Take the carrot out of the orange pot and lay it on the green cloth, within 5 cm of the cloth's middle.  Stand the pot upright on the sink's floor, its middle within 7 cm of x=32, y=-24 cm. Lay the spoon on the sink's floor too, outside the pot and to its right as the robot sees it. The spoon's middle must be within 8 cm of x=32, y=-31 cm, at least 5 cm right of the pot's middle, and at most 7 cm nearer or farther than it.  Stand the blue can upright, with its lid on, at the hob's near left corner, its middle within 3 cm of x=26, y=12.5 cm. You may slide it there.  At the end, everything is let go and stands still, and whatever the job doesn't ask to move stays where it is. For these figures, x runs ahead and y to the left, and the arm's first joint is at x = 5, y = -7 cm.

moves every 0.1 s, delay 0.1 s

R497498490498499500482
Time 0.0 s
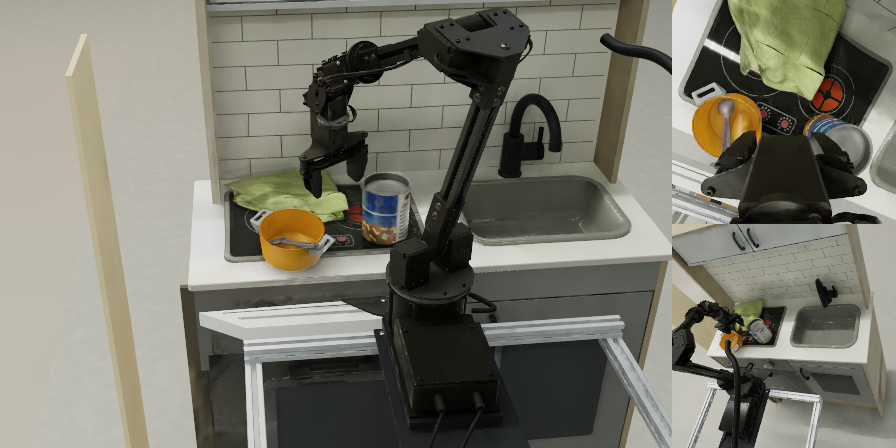C531 R499644508500598519417511445056

R494494480495499500482
R490497471493499500489
R488501468492498500500
R490503471493498500500
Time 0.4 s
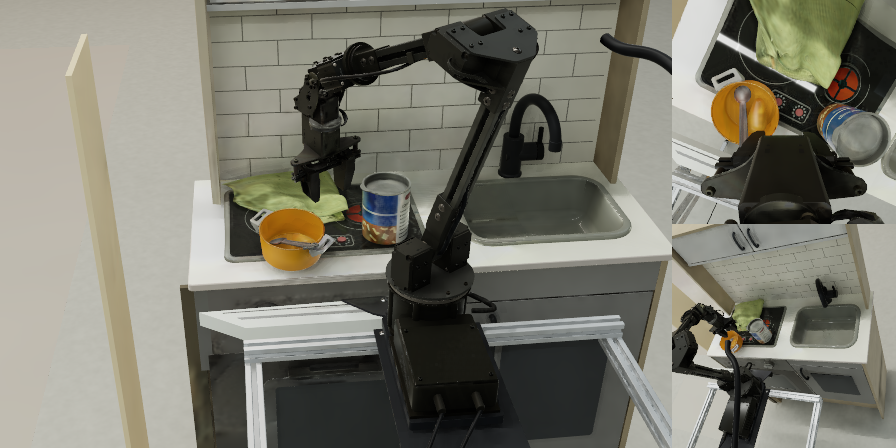C531 R496643500501599513418508443039

R493506479495499500500
R495508484496499500500
R496509487496500500500
R496508490496500500500
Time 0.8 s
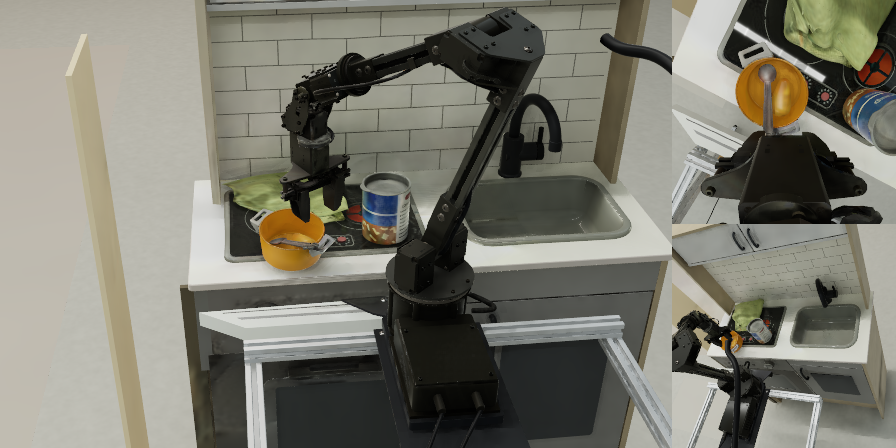C531 R493645492501600506420505440038

R497507493
R498506495
R498505495498501500500
R498505495
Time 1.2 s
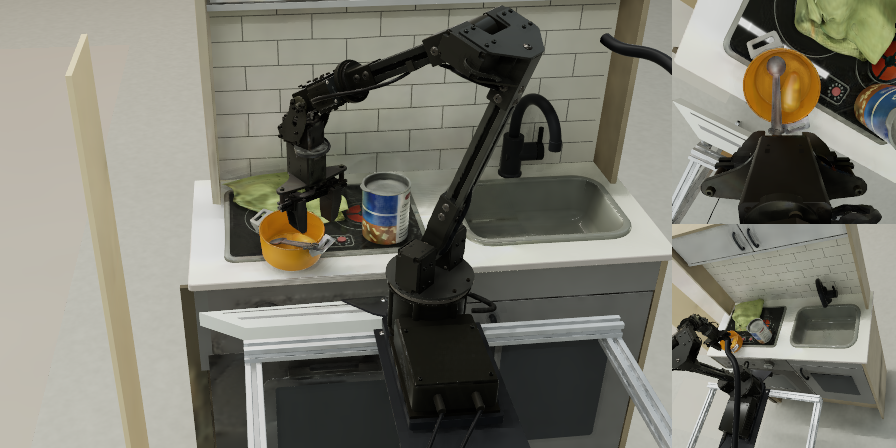C531 R492647490501600504420503439038

R498506494498501500500
R497506494
R498505496
R499503498
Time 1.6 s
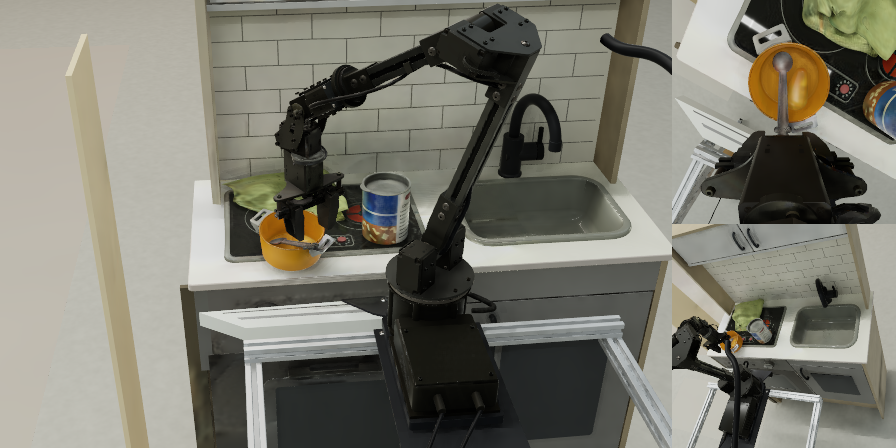C531 R492649488501600502421502439038

hold
hold
hold
hold
hold
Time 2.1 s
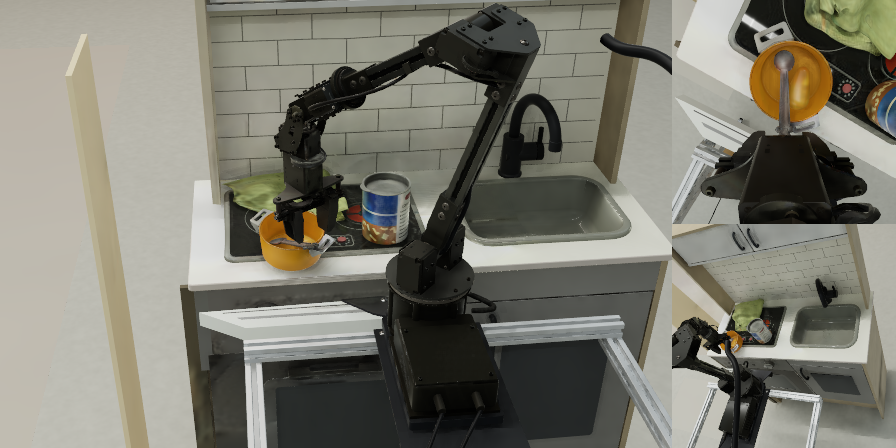C531 R492650487501600502420502440038

hold
R501506501
R501512502
R502515501
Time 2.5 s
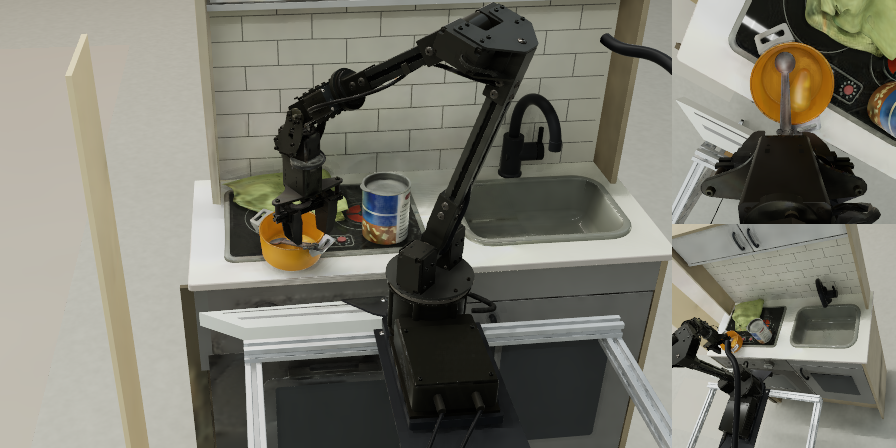C531 R491652488500600502420502440038

R501515500
R502509500499500499462
R502503500499500499462
R501500501499500500476
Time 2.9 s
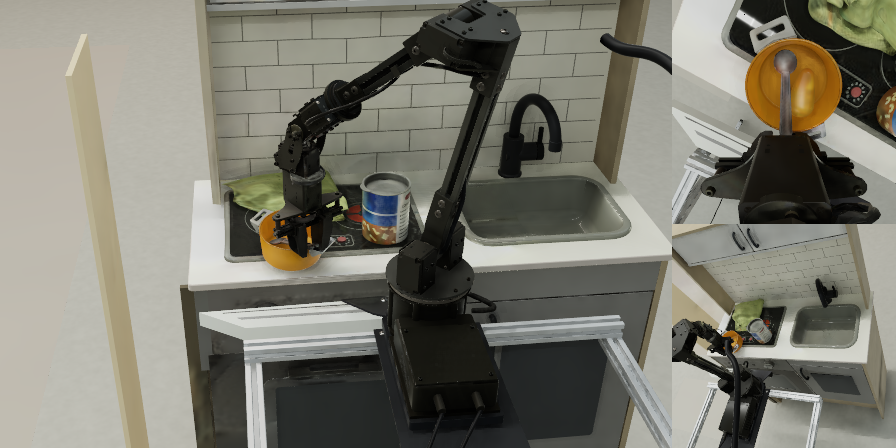C531 R491656488501600502420502440022

R501500501499500500482
R501500501500500500482
R501500500500500500482
R501490501
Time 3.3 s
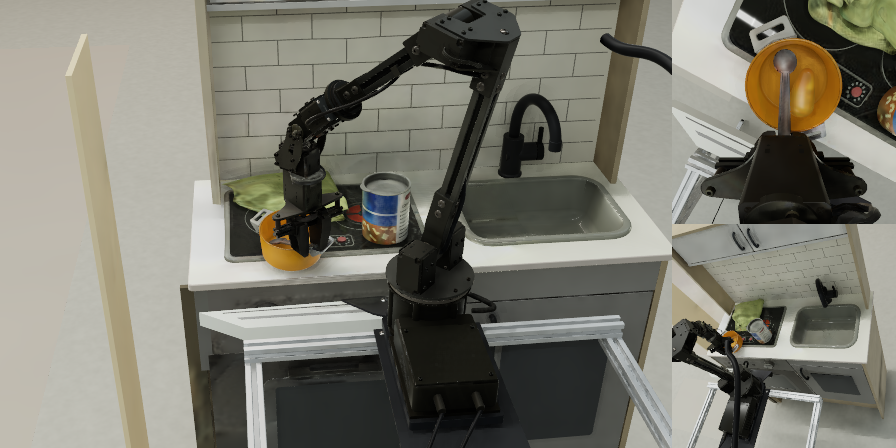C531 R491656488501600501420501440019

R499480502
R499473502
R497468503
R499473502
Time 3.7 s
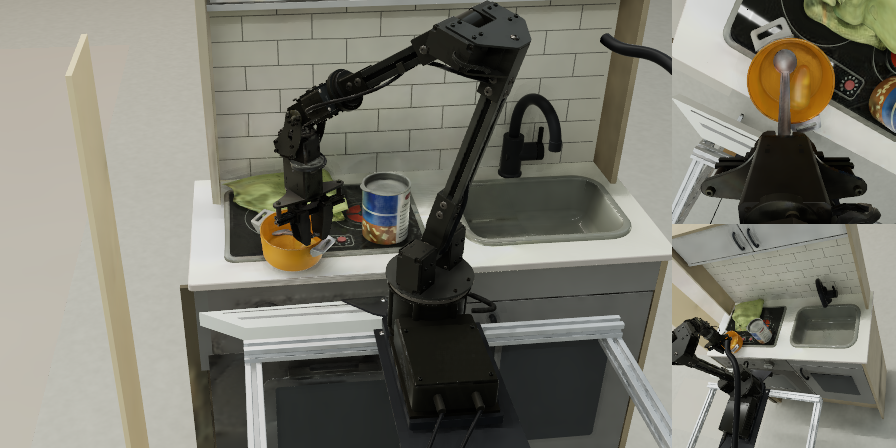C531 R492650487503600499419502441019

R498478502
R499487502
R499493502
R500495501
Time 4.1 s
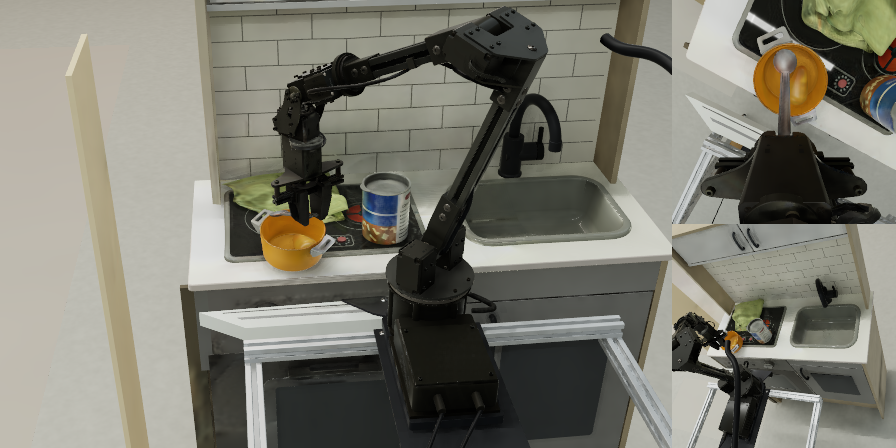C531 R492644487502600499419501441019

R500495501
R500496501
R499495501
R500497501
R500498500
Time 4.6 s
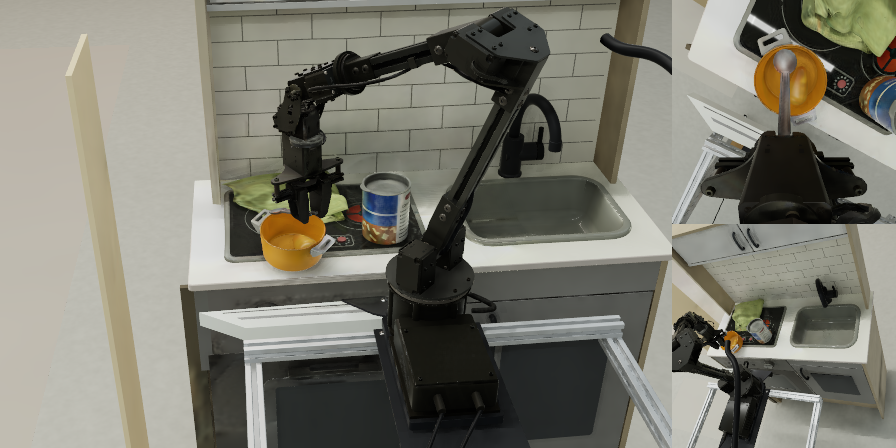C531 R491643488501600500419501441019

hold
hold
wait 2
R513499504501501500490
R525497509503503501490
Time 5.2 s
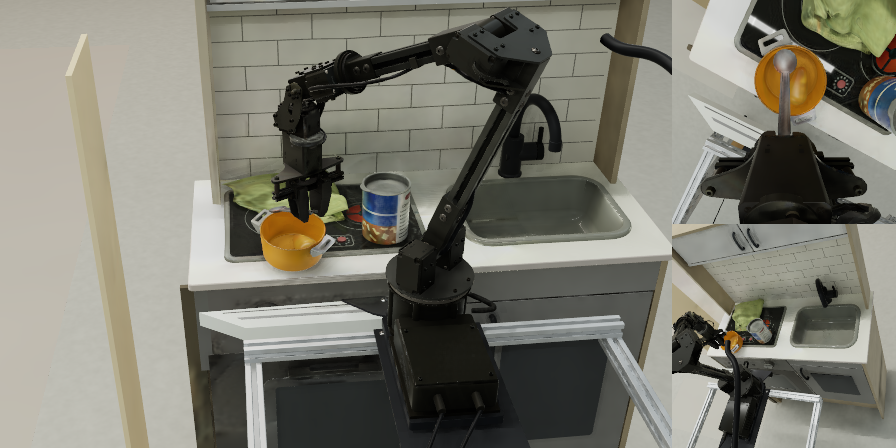C531 R492643488500600500420501441019

R533495513504506502490
R536494514504506502490
R535494513504507501490
R534494513503507501490
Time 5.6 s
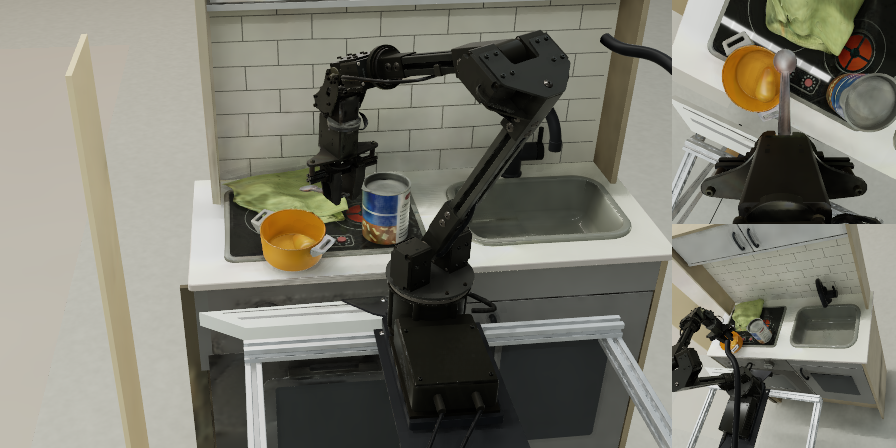C531 R503639494496600506417500444019

R534494515503506501490
R535493515503508502490
R522496509502507502490
R521499510502507503490
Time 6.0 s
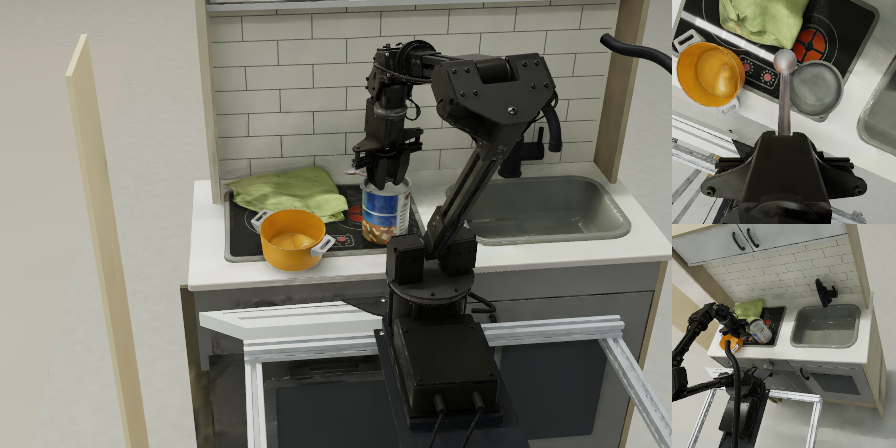C531 R516637499496599510414502449019

R527501514503505503490
R534501517504508503490
R523502513503507502490
R524507512502506501490
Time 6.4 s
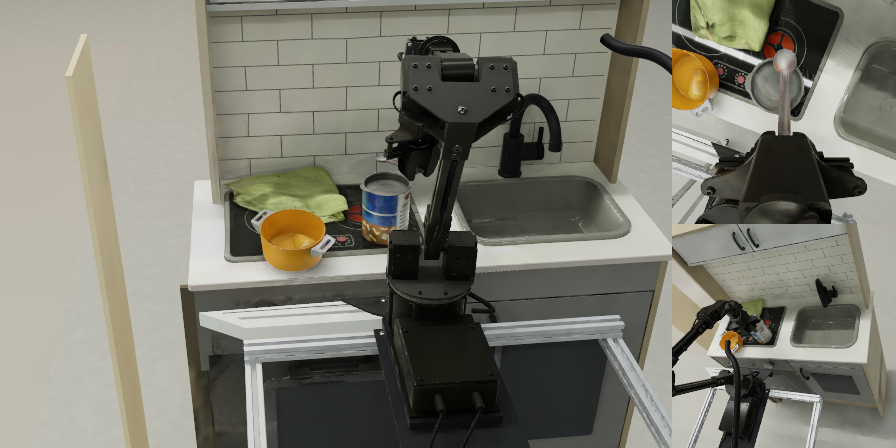C531 R526637503493599515411501454019

R528509515502503501490
R534511515501505502490
R522508510501504502490
R522512510501505501490
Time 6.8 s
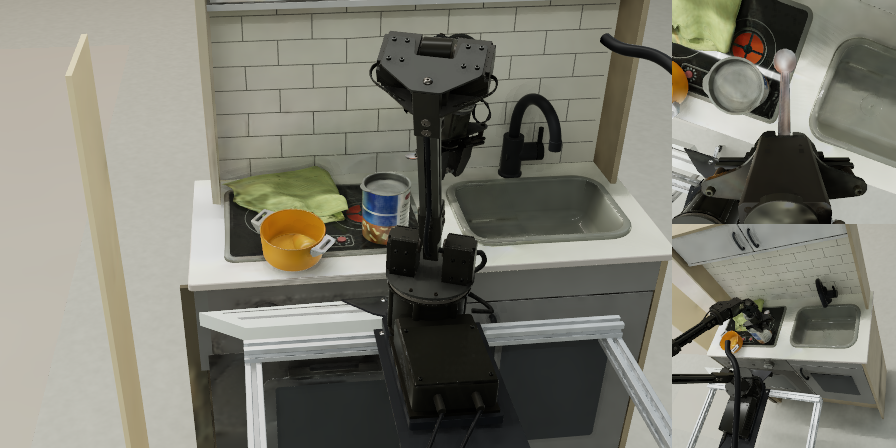C531 R536639508492598517410501456019

R526516514502503501490
R532519514501504502490
R521513508500504502490
R521514508501504501490
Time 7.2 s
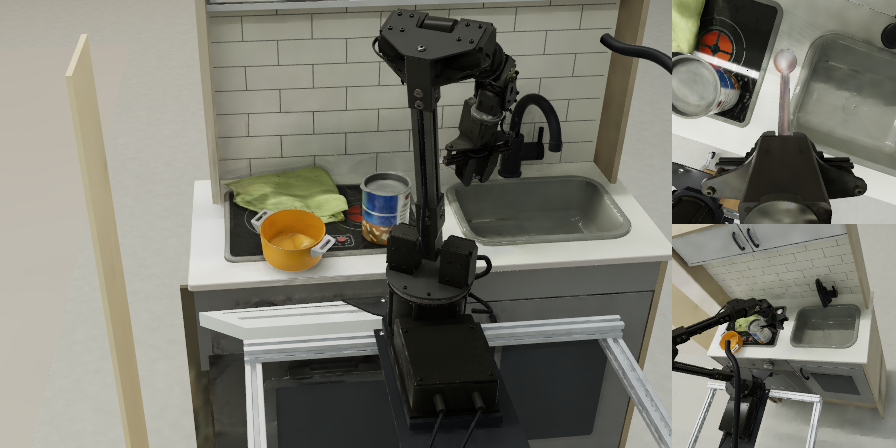C531 R545644512492598520409500459019

R526518512502503501490
R531522512501505502490
R521516508501504501490
R520516506
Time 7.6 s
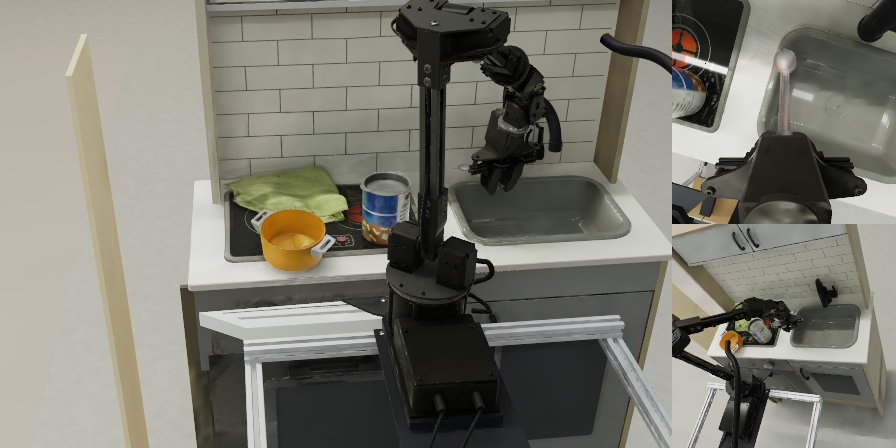C531 R554650516491597522408500461019

R526520509
R531524510500503501490
R520517505499503501490
R520518505
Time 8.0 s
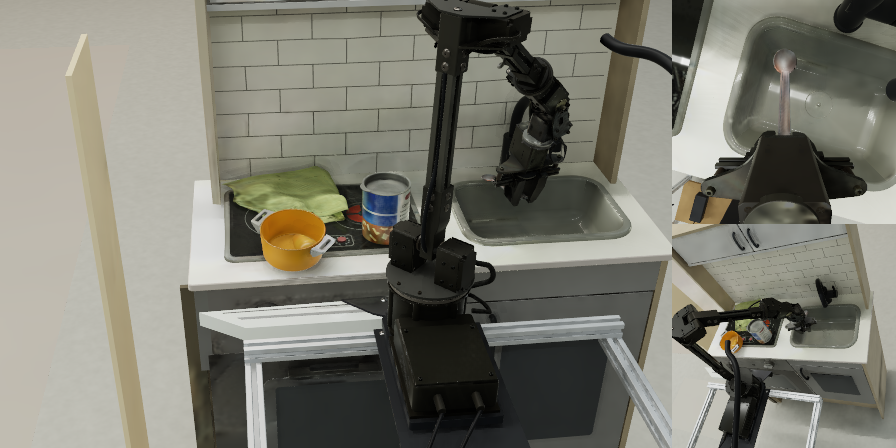C531 R564656520491597523407500462019

R526522507
R530527507
R519518504
R519519504
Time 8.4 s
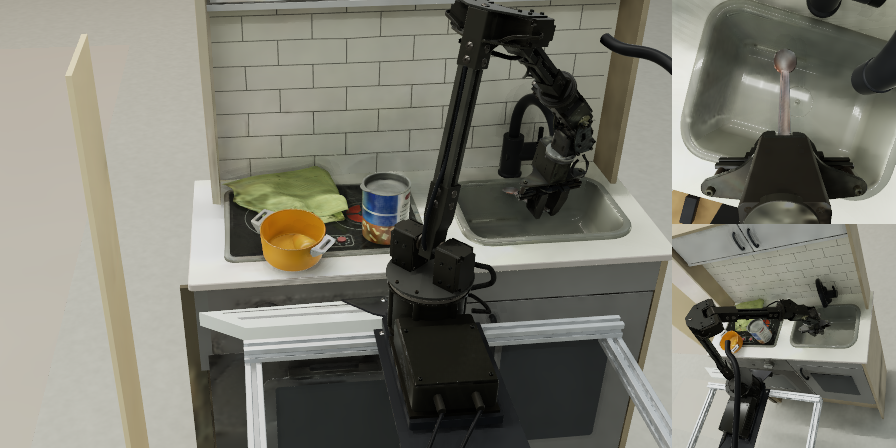C531 R572662522491597522407500462019

R523521506
R522522505
R515521503
R512519503
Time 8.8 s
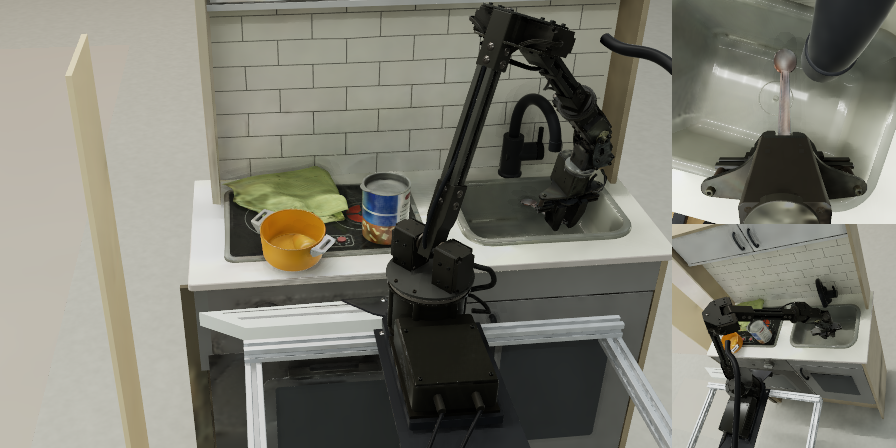C531 R580669524491597523407500462019

R509518501
R508515500
R505511501
R504510501
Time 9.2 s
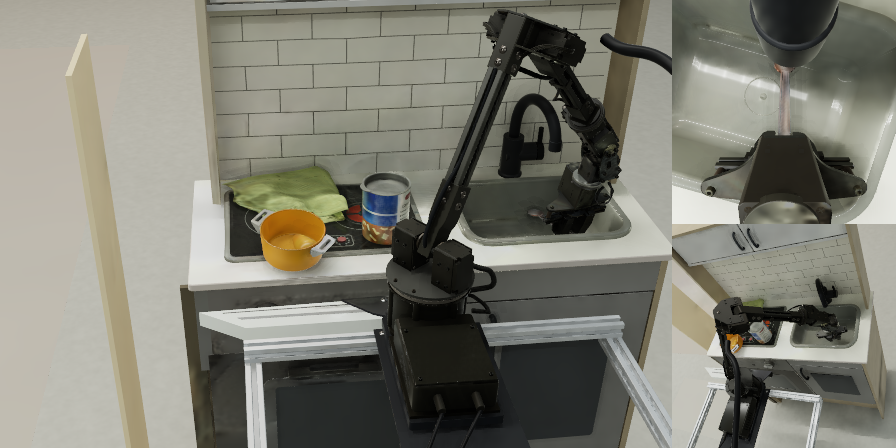C531 R583673525491597522407500462019

R503511500
R503512500
R503512499
R503511500
